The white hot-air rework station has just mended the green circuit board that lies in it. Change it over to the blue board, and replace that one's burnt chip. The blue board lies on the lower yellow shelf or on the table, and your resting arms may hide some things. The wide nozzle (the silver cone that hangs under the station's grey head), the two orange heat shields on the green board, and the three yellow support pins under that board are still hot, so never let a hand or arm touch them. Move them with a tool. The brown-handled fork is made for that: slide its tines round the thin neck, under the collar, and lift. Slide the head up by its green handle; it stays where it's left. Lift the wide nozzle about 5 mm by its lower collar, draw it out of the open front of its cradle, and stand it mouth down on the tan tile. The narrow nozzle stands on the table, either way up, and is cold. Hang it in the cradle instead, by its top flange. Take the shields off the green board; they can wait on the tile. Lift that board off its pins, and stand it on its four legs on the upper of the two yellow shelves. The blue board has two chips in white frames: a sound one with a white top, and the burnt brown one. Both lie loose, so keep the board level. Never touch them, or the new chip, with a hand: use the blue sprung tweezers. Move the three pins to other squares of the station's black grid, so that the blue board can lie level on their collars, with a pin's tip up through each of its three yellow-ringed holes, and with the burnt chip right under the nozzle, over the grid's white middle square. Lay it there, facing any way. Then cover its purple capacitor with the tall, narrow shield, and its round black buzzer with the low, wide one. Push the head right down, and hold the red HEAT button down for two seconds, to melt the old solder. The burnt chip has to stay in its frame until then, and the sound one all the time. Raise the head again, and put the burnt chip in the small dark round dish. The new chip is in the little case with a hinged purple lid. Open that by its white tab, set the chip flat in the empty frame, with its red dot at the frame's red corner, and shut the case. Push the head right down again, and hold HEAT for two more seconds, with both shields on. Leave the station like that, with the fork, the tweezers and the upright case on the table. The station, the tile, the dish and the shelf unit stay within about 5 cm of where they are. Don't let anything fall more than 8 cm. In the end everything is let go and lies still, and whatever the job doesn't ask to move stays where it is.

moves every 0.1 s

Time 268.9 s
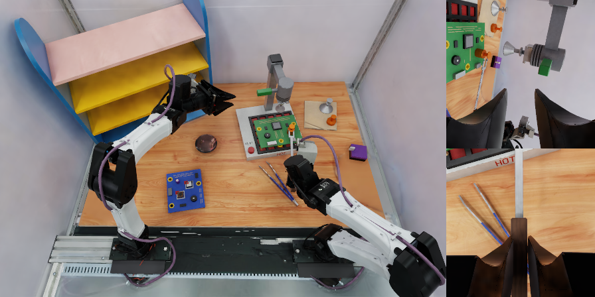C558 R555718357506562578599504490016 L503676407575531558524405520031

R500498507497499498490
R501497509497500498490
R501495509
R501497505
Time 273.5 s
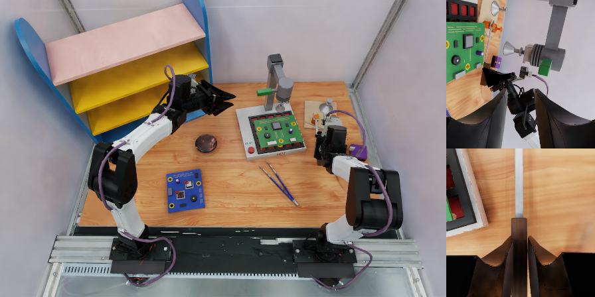C558 R587731389509565576599499488016 L503676407575531558524405520031

R497500501
R498501500
R498502499
R499503498
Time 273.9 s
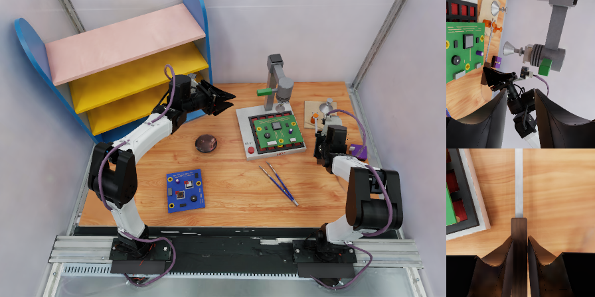C558 R587730390509564577599500489016 L503676407575531558524405520031

R499503498
R500503497
R500503497
R501503497
R501503496498500500490
R500503496
R500503496
R500503496
R500503496
R500503496
R500503496
R500503496
R500503497
R500502497
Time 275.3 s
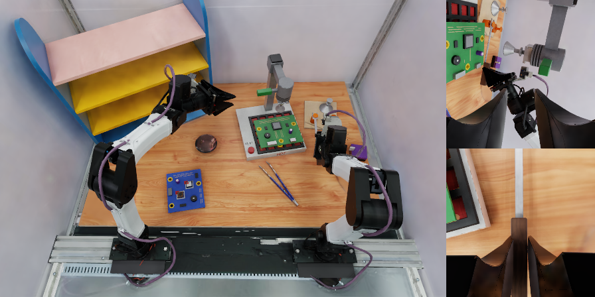C558 R586731389508564576599500489016 L503676407575531558524405520031

hold
hold
hold
hold
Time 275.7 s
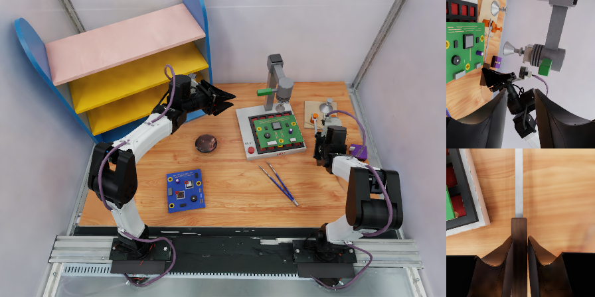C558 R586731389508565575599500489016 L503676407575531558524405520031

hold
R500499498
R500499494
R500499495
R500496497
R501496500
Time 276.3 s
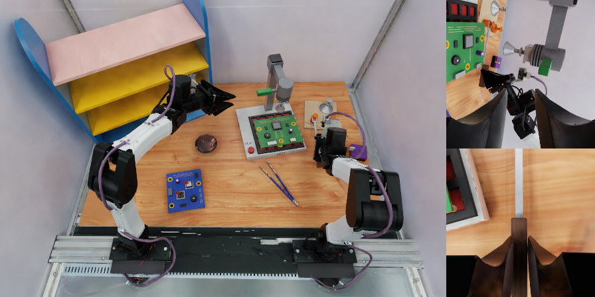C558 R586732387508566575599500489016 L503676407575531558524405520031

R501496500
R501496500
R501496500
R500496501
R500496501
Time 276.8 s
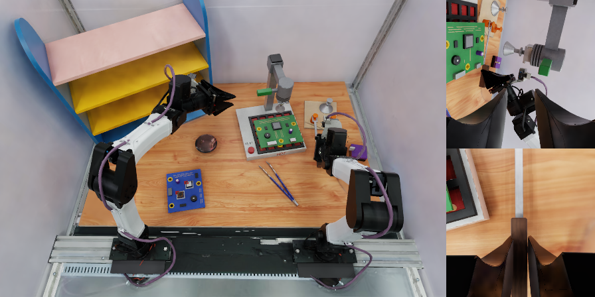C558 R586732387508565575599500489016 L503676407575531558524405520031

R500497501
R500498501
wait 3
R500500498
R500500495
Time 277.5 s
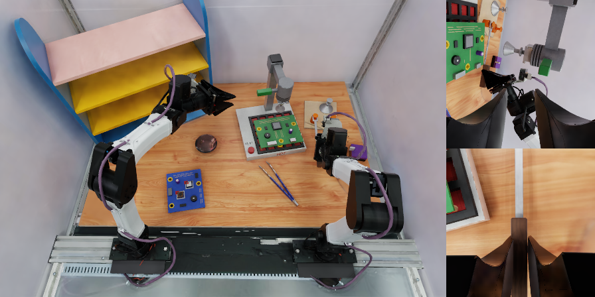C558 R586731387508565576599500489016 L503676407575531558524405520031

R500501493
R499501492
R500501494
R500502497
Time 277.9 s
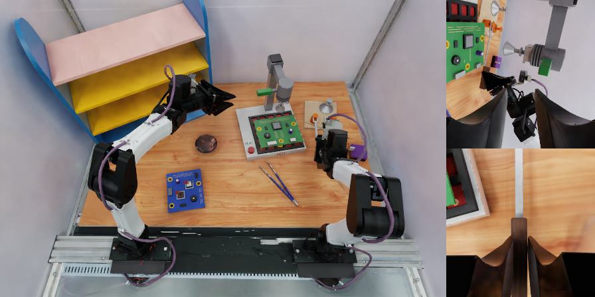C558 R586731385508564576599500489016 L503676407575531558524405520031

R500502498
R500502498
R500503498
R500502498
hold
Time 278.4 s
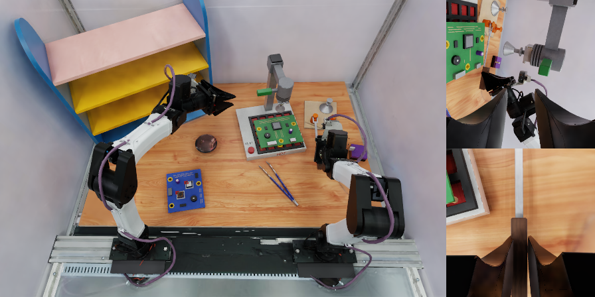C558 R586731385508565576599500489016 L503676407575531558524405520031

hold
hold
R500501494 L502509495504507496500
R499502488 L504518490508514493500
R497502475499500500490 L506542483511522490500
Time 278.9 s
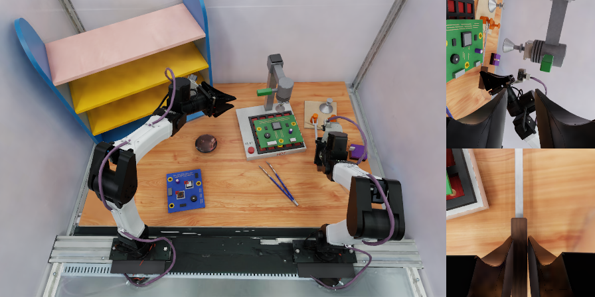C558 R586732382508565575599500489016 L503678406579527555522404516031

R496501467 L507560479512528489500
R491497459497498500490 L508576478511530490500
R487495454495496500490 L508580476510531490500
R484489452493495501490 L508566482512528490500
